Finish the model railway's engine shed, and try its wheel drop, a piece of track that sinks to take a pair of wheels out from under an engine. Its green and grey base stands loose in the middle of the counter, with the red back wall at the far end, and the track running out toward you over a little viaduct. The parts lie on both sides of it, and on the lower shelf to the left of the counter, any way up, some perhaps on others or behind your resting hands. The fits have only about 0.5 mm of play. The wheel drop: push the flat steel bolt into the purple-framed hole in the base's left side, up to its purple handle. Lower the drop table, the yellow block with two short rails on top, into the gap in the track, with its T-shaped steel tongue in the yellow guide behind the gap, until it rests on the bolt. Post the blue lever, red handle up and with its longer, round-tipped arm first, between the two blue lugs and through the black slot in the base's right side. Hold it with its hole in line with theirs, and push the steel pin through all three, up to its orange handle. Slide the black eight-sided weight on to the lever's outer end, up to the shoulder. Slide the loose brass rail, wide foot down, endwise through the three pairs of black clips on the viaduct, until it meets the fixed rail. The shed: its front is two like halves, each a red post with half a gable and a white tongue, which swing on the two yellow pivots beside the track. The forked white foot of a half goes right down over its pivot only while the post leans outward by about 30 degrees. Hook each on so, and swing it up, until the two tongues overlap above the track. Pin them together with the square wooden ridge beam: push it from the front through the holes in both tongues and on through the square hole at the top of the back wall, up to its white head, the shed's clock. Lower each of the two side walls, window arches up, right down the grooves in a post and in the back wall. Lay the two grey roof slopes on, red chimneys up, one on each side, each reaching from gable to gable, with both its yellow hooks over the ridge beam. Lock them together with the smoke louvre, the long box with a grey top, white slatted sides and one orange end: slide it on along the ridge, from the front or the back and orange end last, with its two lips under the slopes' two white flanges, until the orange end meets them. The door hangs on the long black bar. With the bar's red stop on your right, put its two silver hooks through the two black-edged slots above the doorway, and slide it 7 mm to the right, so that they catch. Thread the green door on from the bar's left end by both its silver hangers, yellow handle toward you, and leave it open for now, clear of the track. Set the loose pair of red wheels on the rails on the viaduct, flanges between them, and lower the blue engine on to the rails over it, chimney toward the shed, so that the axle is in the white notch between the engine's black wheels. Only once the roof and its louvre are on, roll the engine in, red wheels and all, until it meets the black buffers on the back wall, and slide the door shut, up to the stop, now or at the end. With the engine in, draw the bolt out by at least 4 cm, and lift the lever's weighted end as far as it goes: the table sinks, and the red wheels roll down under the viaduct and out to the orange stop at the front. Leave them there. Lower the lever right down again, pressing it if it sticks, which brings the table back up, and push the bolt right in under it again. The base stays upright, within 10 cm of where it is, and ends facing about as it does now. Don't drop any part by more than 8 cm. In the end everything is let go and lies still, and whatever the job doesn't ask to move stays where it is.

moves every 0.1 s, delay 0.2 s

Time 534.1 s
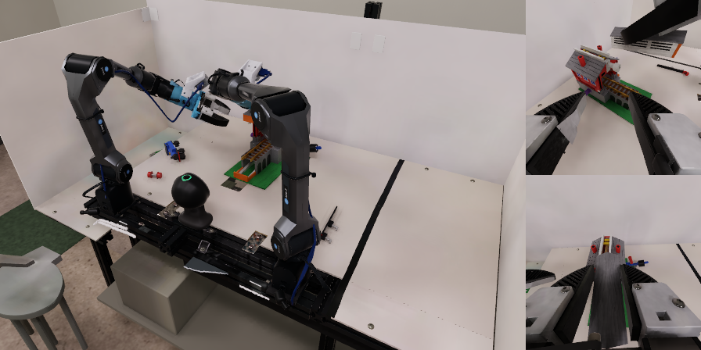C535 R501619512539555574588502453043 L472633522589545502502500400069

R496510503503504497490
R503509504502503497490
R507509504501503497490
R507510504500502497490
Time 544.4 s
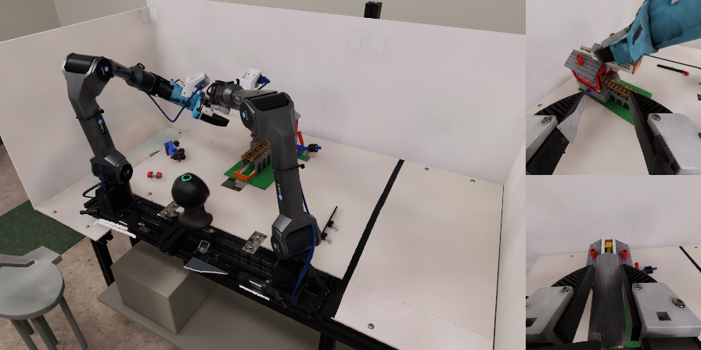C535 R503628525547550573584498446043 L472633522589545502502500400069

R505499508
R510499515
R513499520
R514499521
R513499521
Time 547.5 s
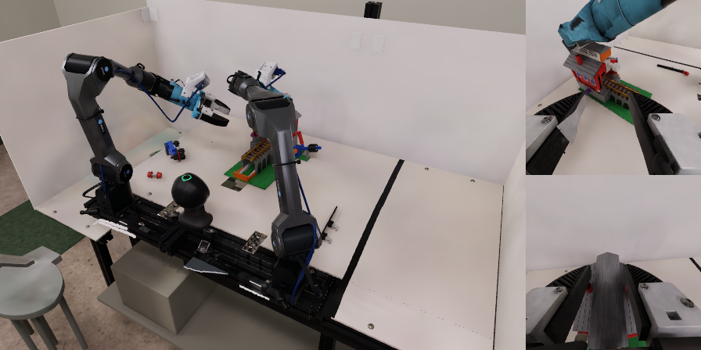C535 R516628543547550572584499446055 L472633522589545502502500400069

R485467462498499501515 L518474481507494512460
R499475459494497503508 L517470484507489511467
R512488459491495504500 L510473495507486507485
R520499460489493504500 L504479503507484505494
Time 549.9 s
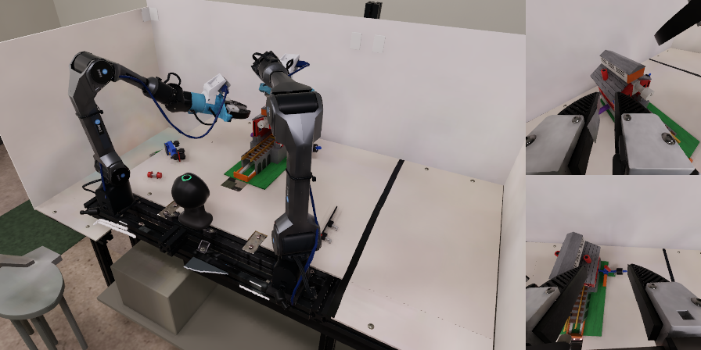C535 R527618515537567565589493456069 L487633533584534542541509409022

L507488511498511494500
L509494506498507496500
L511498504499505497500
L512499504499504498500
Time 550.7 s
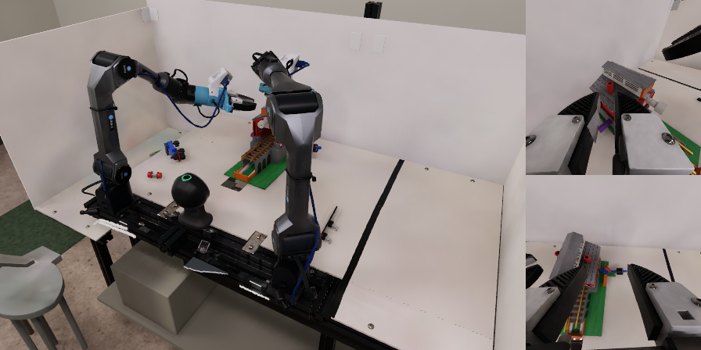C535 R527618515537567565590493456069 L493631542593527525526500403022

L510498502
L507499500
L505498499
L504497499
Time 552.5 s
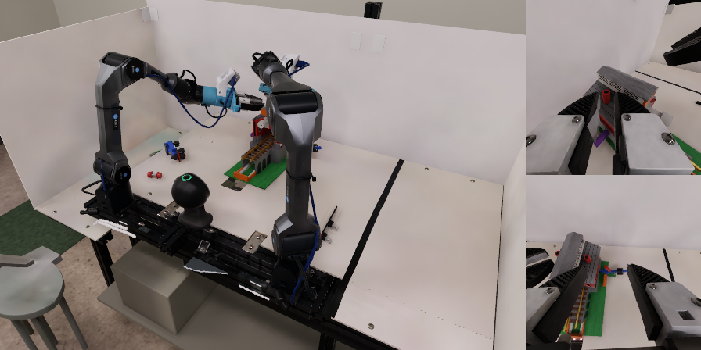C535 R527618515537567565590493456069 L500631542595524520521499402022

L506505506
L507505506
L505504505
L502504505
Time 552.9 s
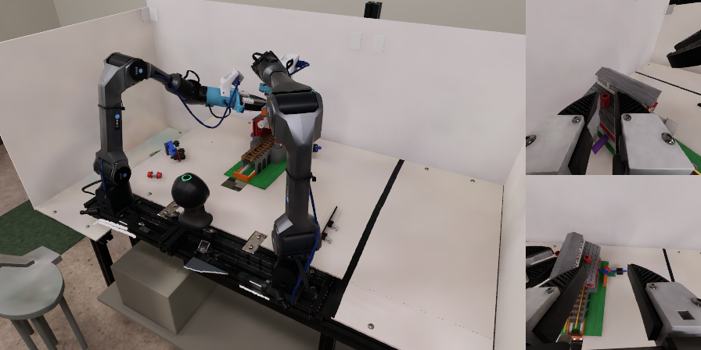C535 R527618515537567565590493456069 L503632543595524520521499402022

L499503504
L499503503
L499503503
L499503503
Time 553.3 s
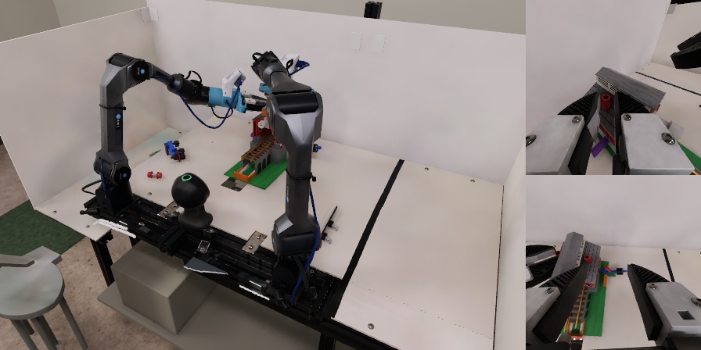C535 R527618515537567565590493456069 L504632543595524520521498402022

L499502503
L499501502
hold
hold
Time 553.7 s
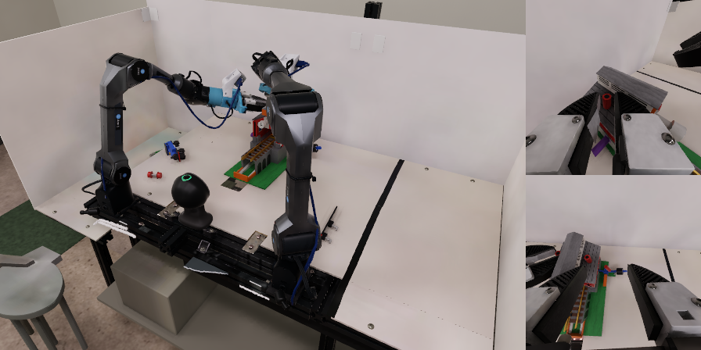C535 R527618515537567565590493456069 L504633544594525521522499403022

hold
hold
L500500500500500500478
L500500500500500500478
L500500500500500500487
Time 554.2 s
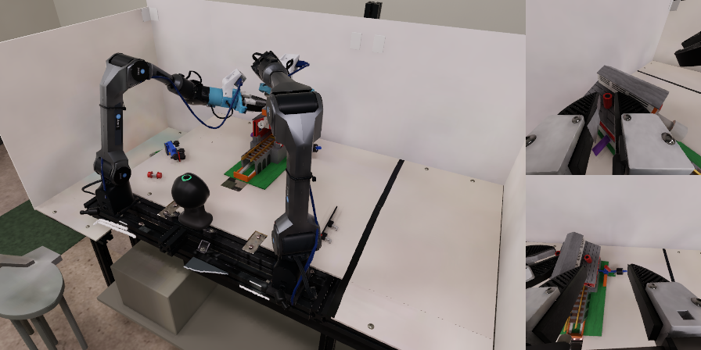C535 R527618515537567565590493456069 L504633544594525522523499403018

L500500500500500500487
L500500500500500500487
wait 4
L499499498
L498499497
L497500496
L496499495
L496499493
L496500493
L496500493
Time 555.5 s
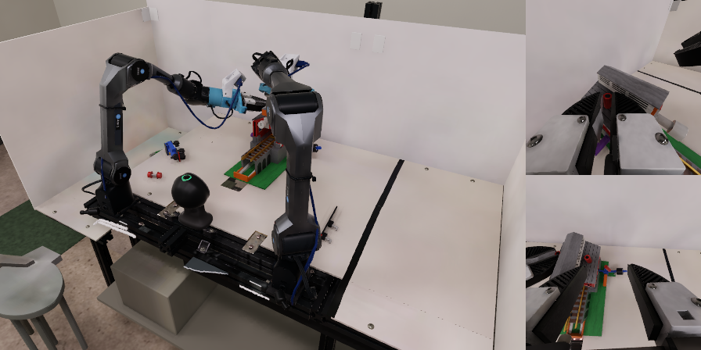C535 R527618515537567565590493456069 L504633544594525522523499403014

L495499492
L496500493
L497500494
L497500496
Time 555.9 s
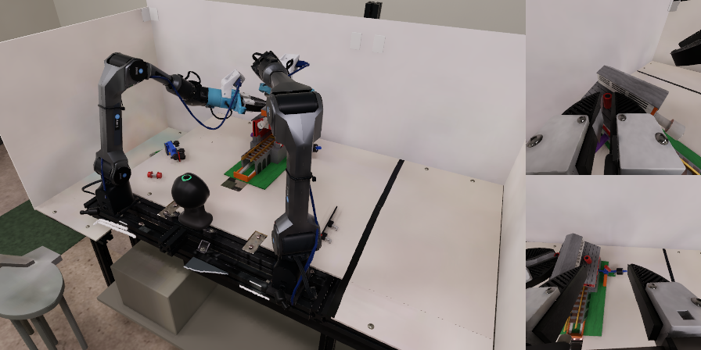C535 R527618515537567565590493456069 L503633543594525522523499403014

L498500496
L498500496
L498500497
L498499497
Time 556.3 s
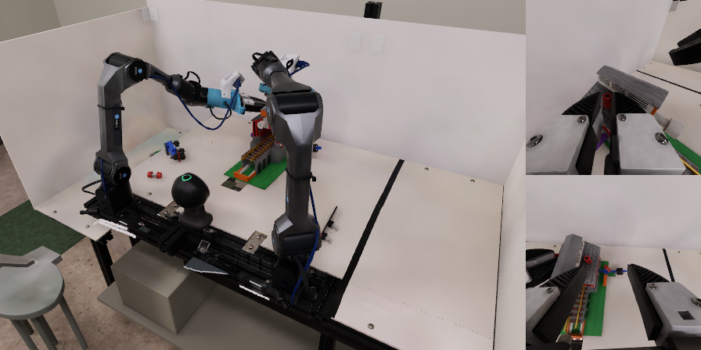C535 R527618515537567565590493456069 L503633542594525522523499403014

L499500497
L499500497
L499500497
L499500498
L499500498
L499500498
L499500498
L499500498
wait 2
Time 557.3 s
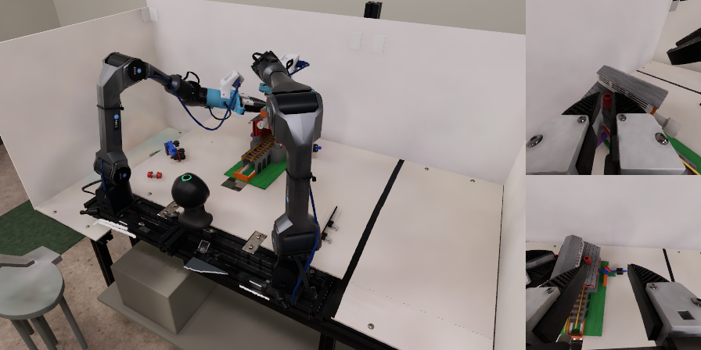C535 R527618515537567565590493456069 L502633542594525522523499403014

hold
R501501510505494500460 L500499501500500500514
R503501520510488499460 L500499501500500500509
R503502525514484498467 L489497499500500500505
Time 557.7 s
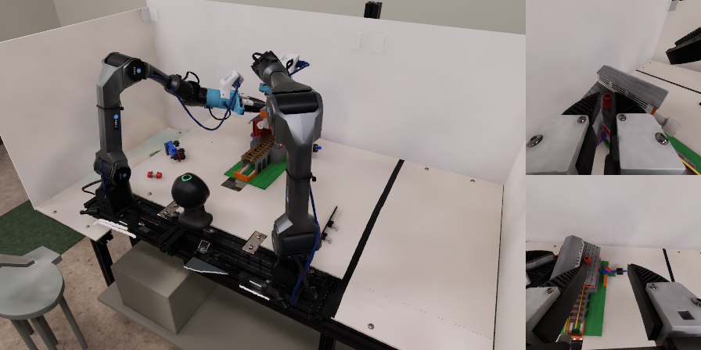C535 R526618515536566565590493457062 L502633541594526522523499403015

R505503525515483498486 L478493497
R503503520515482498495 L469486494
R501502516515482498500 L465479493
R500499510511487498500 L475483495
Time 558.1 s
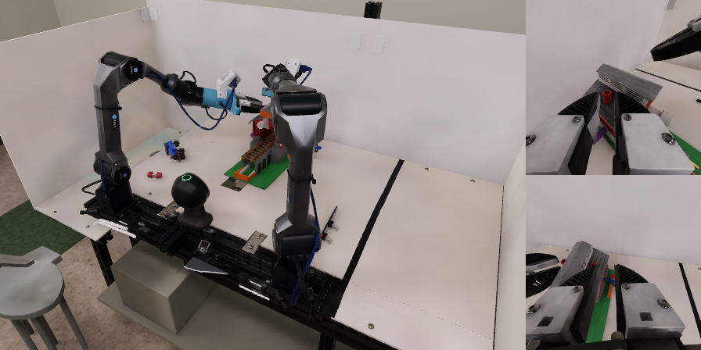C535 R527621522524557579596499472023 L498632540594526522522500403022

R498500506511487498500 L487490497
R497502503512485498500 L496497499
R495506498514482499500
R493508493514481499500
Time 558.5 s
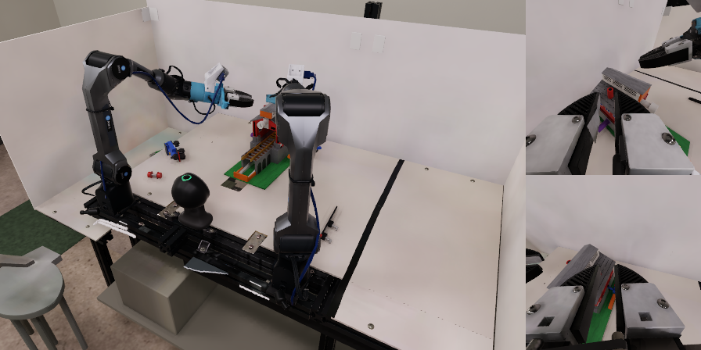C535 R526623525510546588599502488022 L491626539594525522523501403022

R492509489513481499500
R492508487511483499500
R493507488509485499500
R493506497506490499500
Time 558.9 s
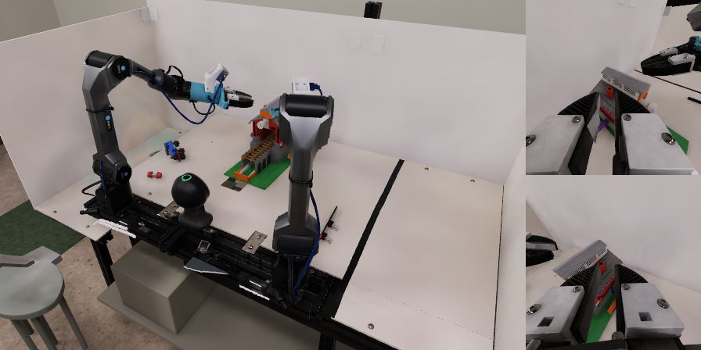C535 R525627522491533594600503508022 L491627539594526522522500403022

R495506505504494499500
R497507509502497500500
R498506509
R499503510501499500500
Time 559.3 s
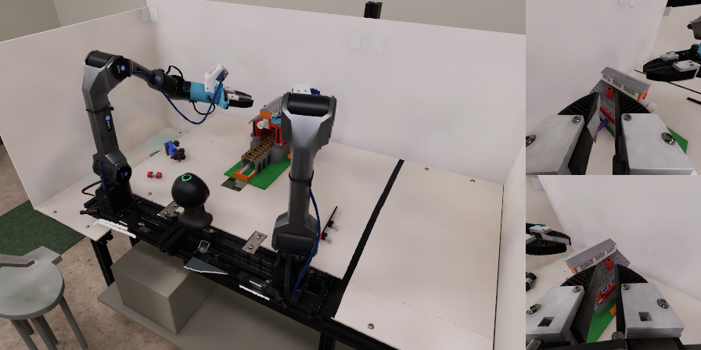C535 R522628521481526595598501520022 L491627539594526522523500403022

R499501511502499500500
R498500511
R499500509
R500499506
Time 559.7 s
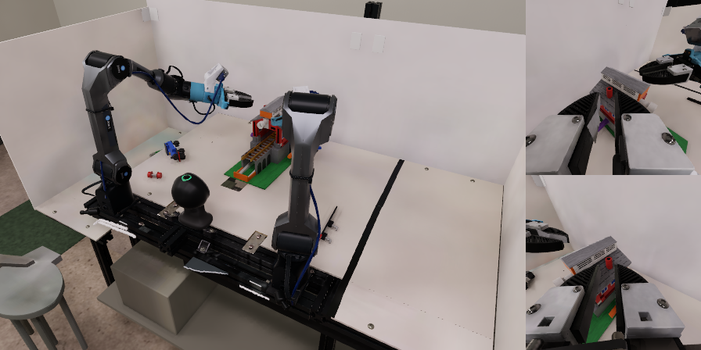C535 R521631523479526594598501521022 L491627539594526522523500403022

R500498504
R501498504
R501498504
R501498504
R501499503
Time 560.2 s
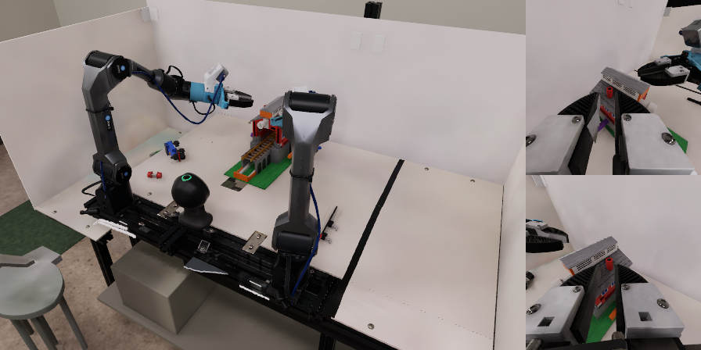C535 R521631524479526594598501522022 L491627539594525522523499403022

hold
hold
hold
hold
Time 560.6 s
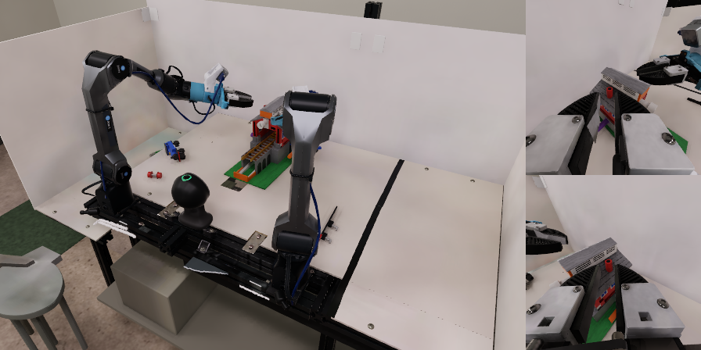C535 R521631525479525594598501522022 L491627539594525522523499403022

R499501505
R498502509500499500500
R497503511
R497504510
R498504508
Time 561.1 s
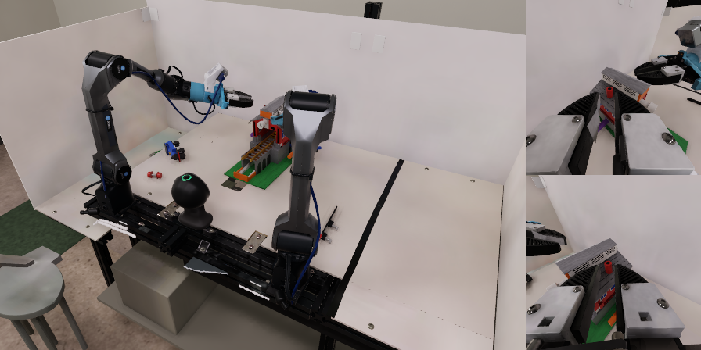C535 R521631527479525594598501522022 L491627539594525522523499403022

R498503508
R498502508
R498502508
R499503505
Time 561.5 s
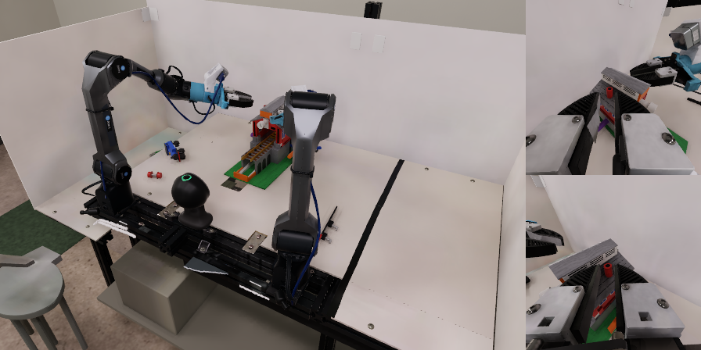C535 R520632530478525594597501523022 L491627539594525522523499403022

R501504502
R502504501
R502503500
R501502500
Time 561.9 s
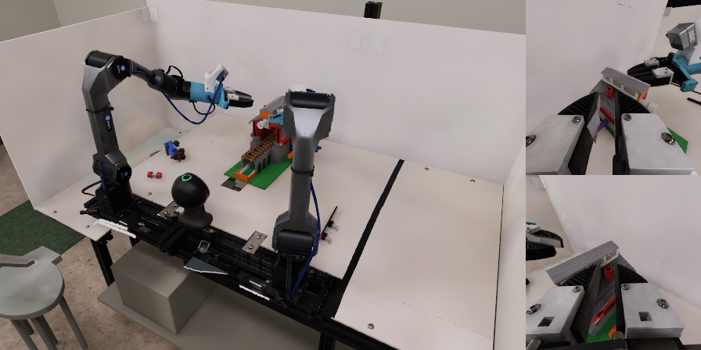C535 R519632532477524594597501523022 L491627539594525522523499403022

R501503500
R501502500
hold
hold
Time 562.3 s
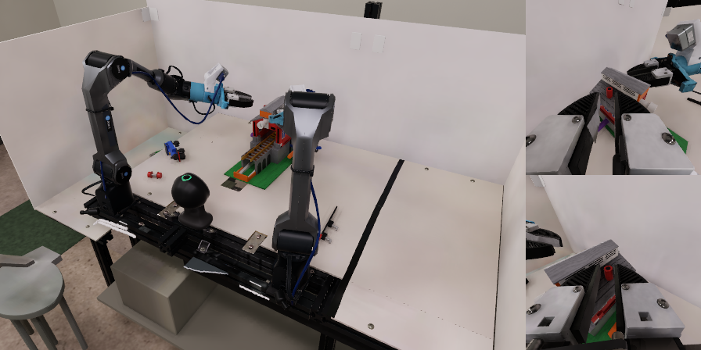C535 R520632532478525594597501523022 L491627539594525522523499403022

hold
hold
R500500500500500500478
R500500500500499500478
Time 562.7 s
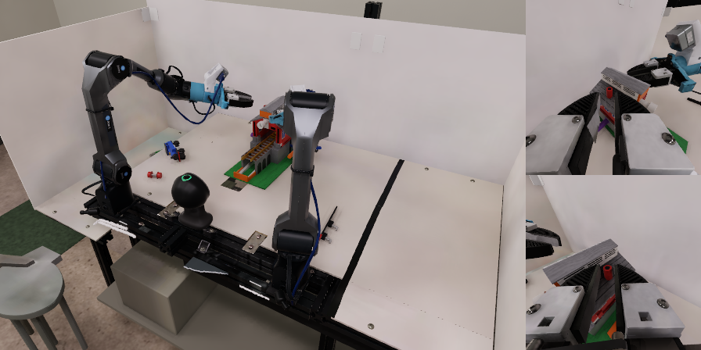C535 R520633532478525594597501522022 L491627539594525522523499403022

R500500500500499500487
R500500500500500500487
R500500499500500500487
hold
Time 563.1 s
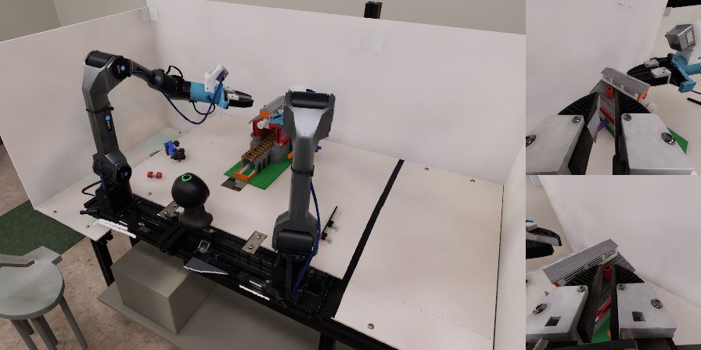C535 R520633532478525594597501523014 L491627539594525522523499403022

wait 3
R499499499
R498499498
R498499497
R498499496
R498499497
R498499498
R498499498
R499499498
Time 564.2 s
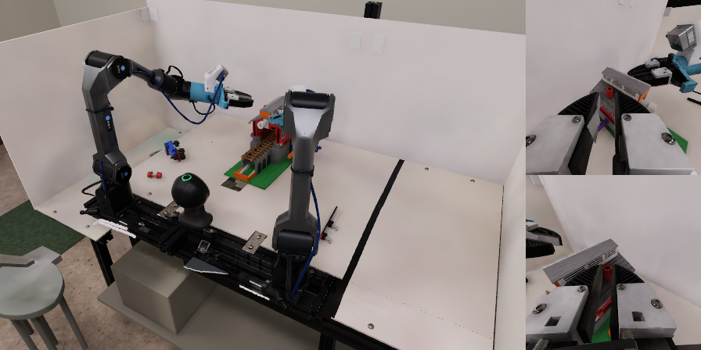C535 R520633531478525594597501523014 L491627539594525522523499403022

R499499498
hold
hold
hold
hold
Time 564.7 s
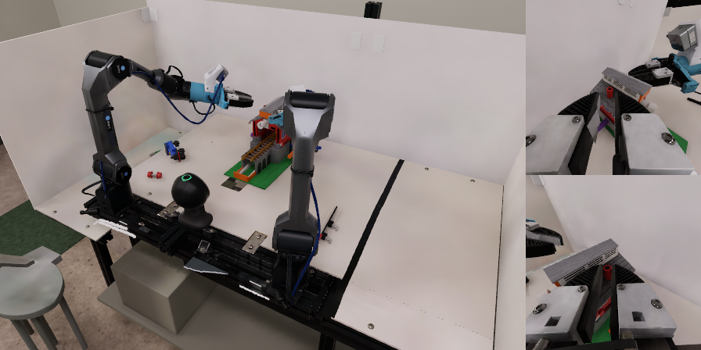C535 R519633531478526594597501523014 L491627539594525522523499403022

hold
R500499501501500500514 L499494490507500500478
R500499501501500500514 L498488480515499499478
R503496490500500500510 L498489470521500500491
R506495479 L499495467523500501500
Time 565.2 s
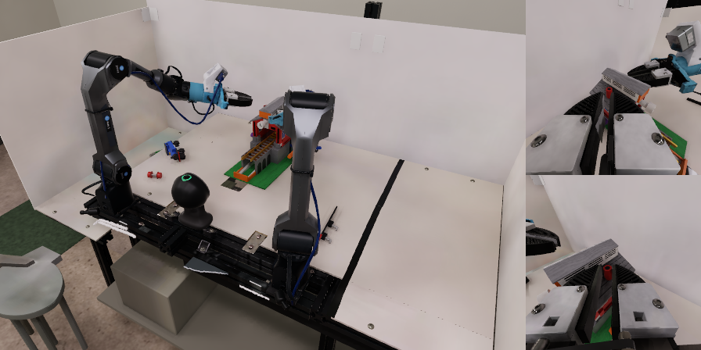C535 R519633531478525594597501522021 L490625537594524523523502403005

R508488469 L501504466523500504500
R510484467 L503510468522501505500
R507487475 L504510478516501505500
R503493487 L509509483514501504500
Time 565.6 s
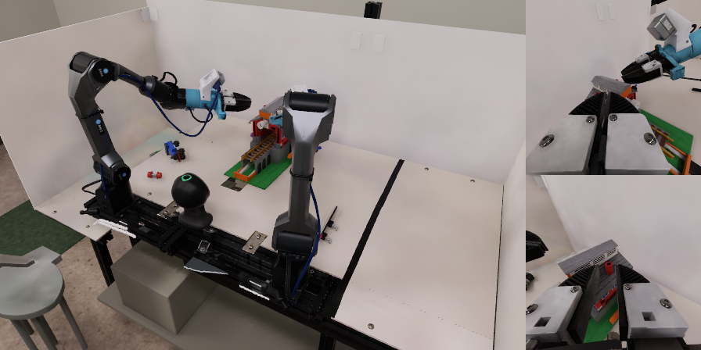C535 R521629524478525594598500522026 L490623525595518526521526406000

R501500495 L513508485512502504500
R501503498 L514508485511502503500
R502503499 L512509487509502503500
R502503499 L512511493506501503500
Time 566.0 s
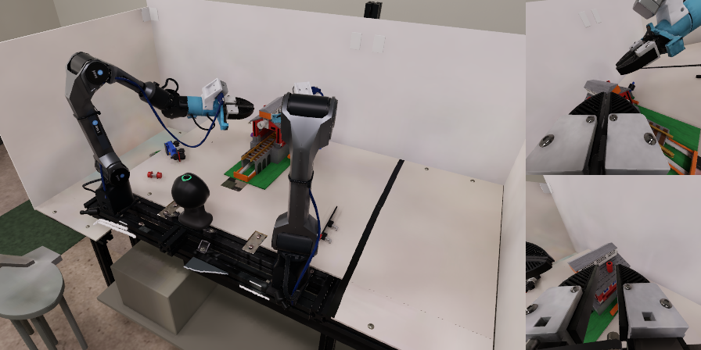C535 R522625519478524594597501522026 L492625519595517527519540410000

R501502499 L512511497503501503500
R501502499 L512510500501501503500
L513507501
L513505501
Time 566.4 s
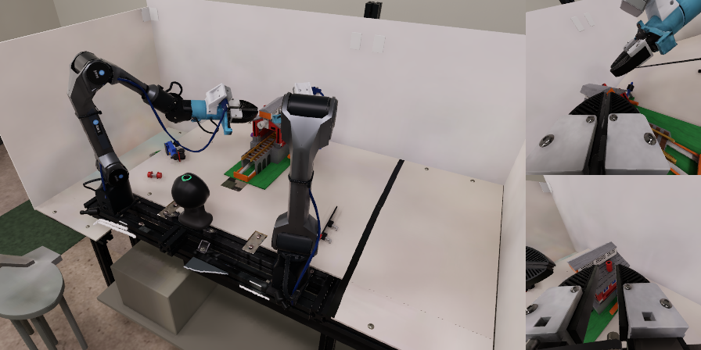C535 R522626519478525594597501523026 L496626516595516527517548414000

L513505501502501501500
L511505501
L508504500
L506502499
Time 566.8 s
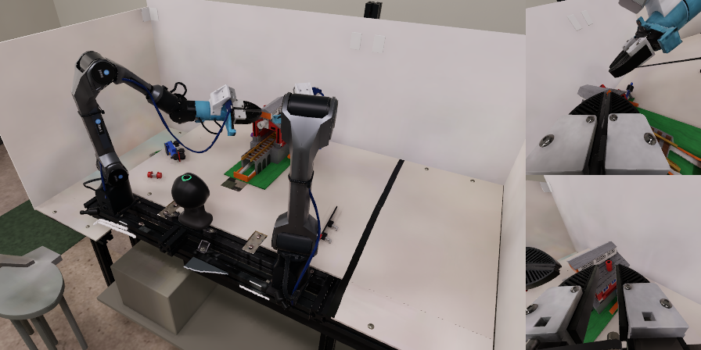C535 R522626519478525594597501523026 L498627517595516527516549414000

L506501499
L506502499
L505502499
L504502499
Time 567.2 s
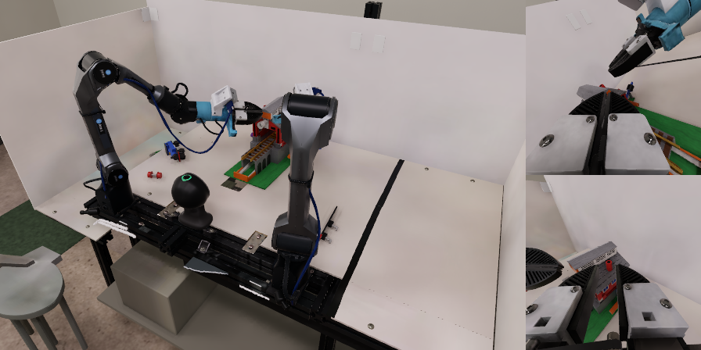C535 R522626519478525594597501523026 L499627517595517527516549414000

L502501500
hold
hold
hold
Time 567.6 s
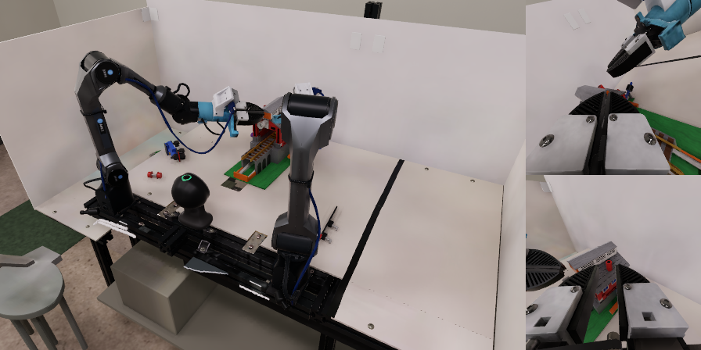C535 R522626519478525594597501523026 L500628517595517526515550414000

L502499504
L504499507
L504499508
L503500508
L502501509
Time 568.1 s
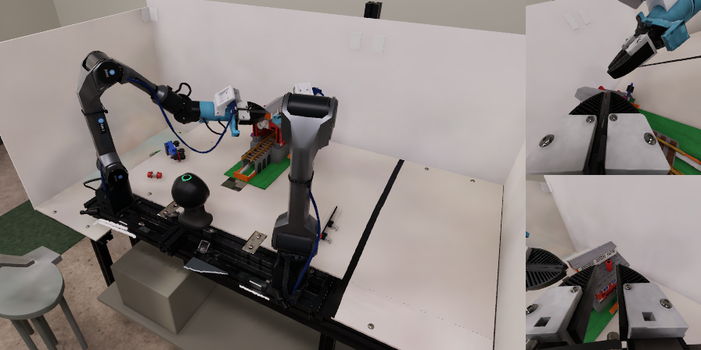C535 R522626519478525594597501523026 L501628517595517526515550415000

L502501508
L501500508
L501500507
L500500505
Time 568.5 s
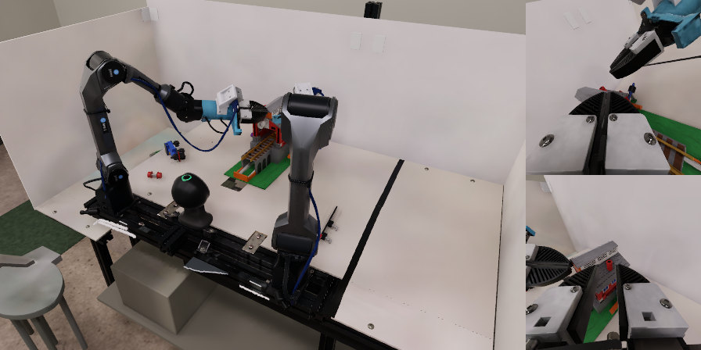C535 R522626519478525594597501523026 L503628519595517526514550415000

L499501504
L499501503
L499501503
L498500503
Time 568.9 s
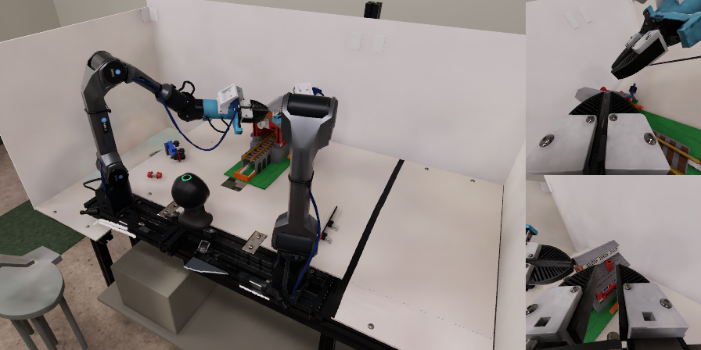C535 R522626519478525594597501523026 L503628520595517526514550415000

L498500502
L499500502
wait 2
L492499497
L486499491
L475500482502500502500
